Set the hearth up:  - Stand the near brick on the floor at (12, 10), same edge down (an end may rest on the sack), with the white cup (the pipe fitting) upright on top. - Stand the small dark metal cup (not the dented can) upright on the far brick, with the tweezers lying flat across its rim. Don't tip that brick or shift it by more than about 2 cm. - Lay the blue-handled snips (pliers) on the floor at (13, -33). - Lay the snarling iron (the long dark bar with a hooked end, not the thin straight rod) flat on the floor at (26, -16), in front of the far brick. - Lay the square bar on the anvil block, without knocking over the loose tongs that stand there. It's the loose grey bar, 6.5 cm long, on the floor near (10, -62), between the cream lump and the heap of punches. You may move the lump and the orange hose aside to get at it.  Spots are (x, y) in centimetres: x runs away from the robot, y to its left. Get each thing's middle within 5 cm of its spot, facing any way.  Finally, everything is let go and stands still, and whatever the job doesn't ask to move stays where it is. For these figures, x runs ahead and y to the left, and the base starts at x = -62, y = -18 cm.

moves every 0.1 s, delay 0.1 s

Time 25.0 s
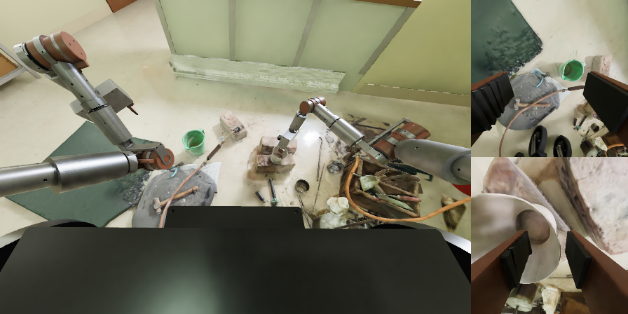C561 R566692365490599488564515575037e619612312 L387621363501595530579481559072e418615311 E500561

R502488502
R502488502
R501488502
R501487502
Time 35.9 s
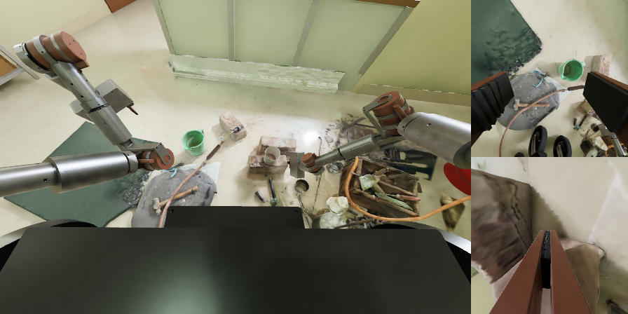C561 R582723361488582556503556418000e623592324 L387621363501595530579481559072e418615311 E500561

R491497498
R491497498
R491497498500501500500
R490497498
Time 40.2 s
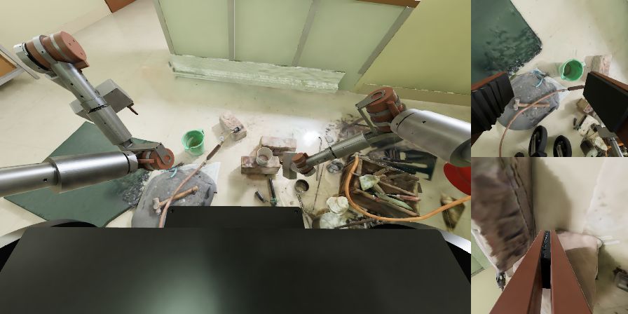C561 R569718358489582556501557418000e615591326 L387621363501595530579481559072e418615311 E500561

R491497498
R491496499500501500500
R491496499
R491497499
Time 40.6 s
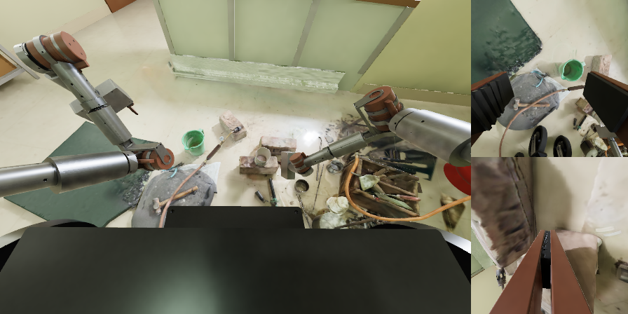C561 R566716357490582556500557418000e613590327 L387621363501595530579481559072e418615311 E500561

R492497499
R491497498
R490497499
R491497499500501501500
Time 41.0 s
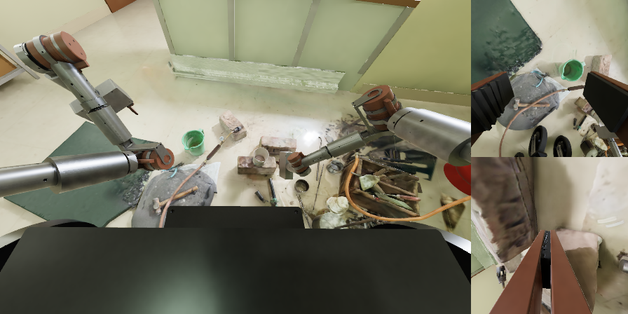C561 R564715357490582556500557418000e612590327 L387621363501595530579481559072e418615311 E500561

R491496499
R491496498
R491497498
R491497499
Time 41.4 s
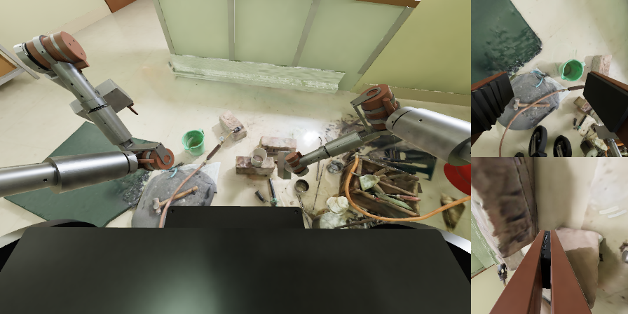C561 R561714357491582557499557418000e610590327 L387621363501595530579481559072e418615311 E500561

R494498499
R494498499
R494498499500501500500
R494498499
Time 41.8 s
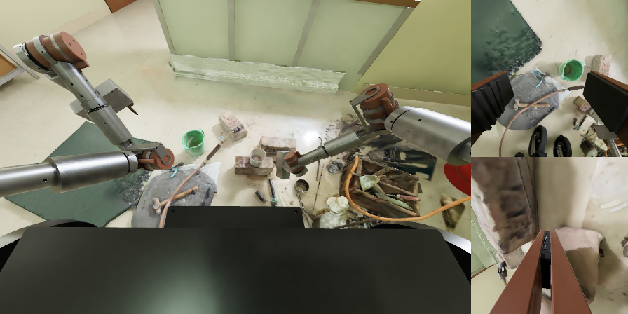C561 R559713356491582557499557418000e609589327 L387621363501595530579481559072e418615311 E500561

R493498499
R494498499
R494498499
R494498499
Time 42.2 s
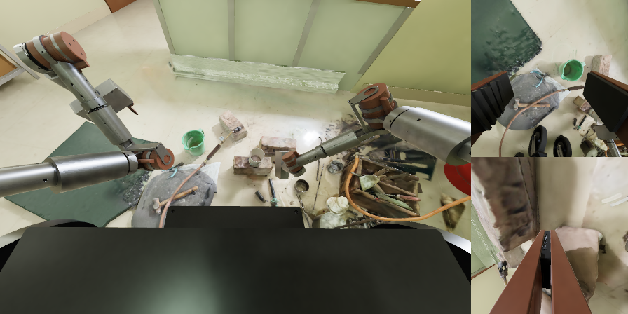C561 R558712356492582557498557418000e607589328 L387621363501595530579481559072e418615311 E500561

R495499499
R496499499
R495499499
R495499499500501501500
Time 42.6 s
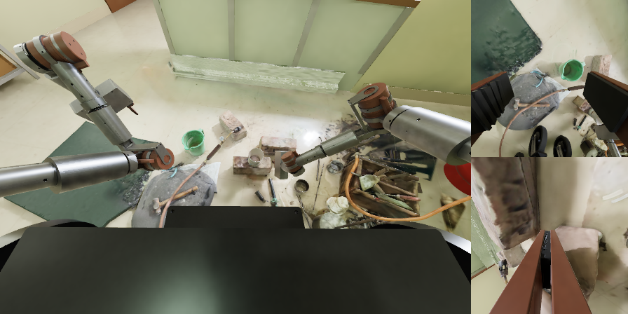C561 R557712356492582557498557418000e607589328 L387621363501595530579481559072e418615311 E500561

R495499498
R496499498
R496499499
R496499499
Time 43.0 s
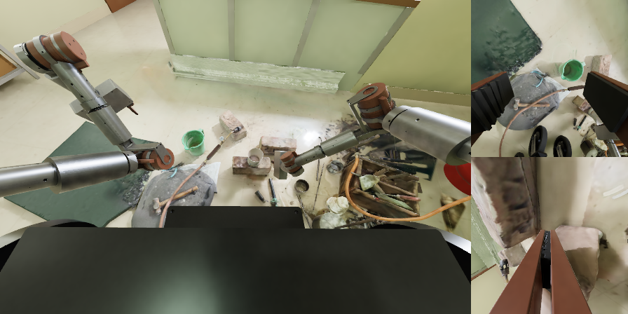C561 R556711356492582557497557418000e606589328 L387621363501595530579481559072e418615311 E500561

R495499499
R495499499
R495499499
R495499499
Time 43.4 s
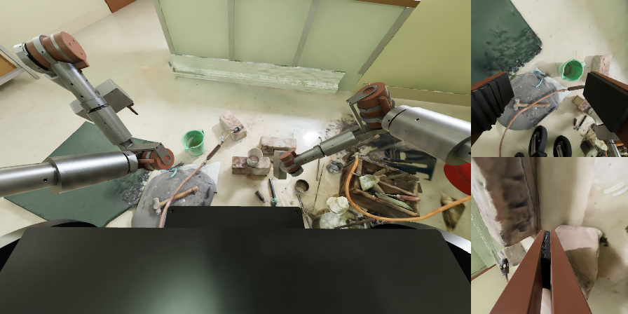C561 R555711356492582557497557418000e606589328 L387621363501595530579481559072e418615311 E500561

R496499499
R497499499
R498500499
R498500500
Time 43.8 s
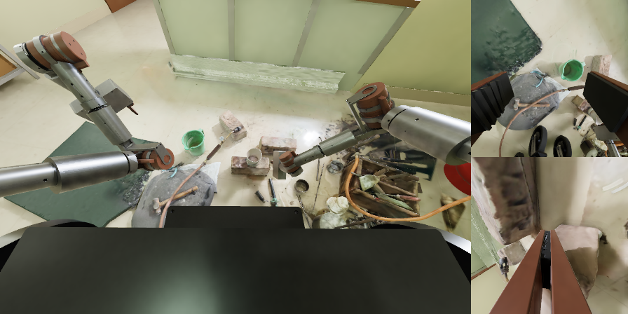C561 R554711355492582557497557418000e605589328 L387621363501595530579481559072e418615311 E500561

R498500500
hold
R498500500
R498500500
R498500500
R498500500
R498500500
R498500499
R498500499
R498500500
R503503500
R507506500
R506509501
R504512502
